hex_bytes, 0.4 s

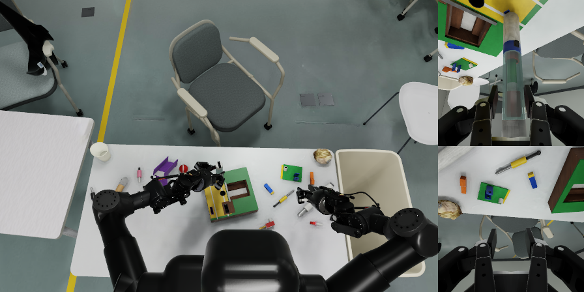R 328 1148 329, -20 81 55, -97 -8 -23, 43. L -5 1172 413, 48 71 51, -71 -2 70, 38. Camera 1372, 0 91 41, 100 0 0

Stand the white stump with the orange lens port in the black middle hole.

9F96D1896934986B1281D8418165AD89E79D6A1905
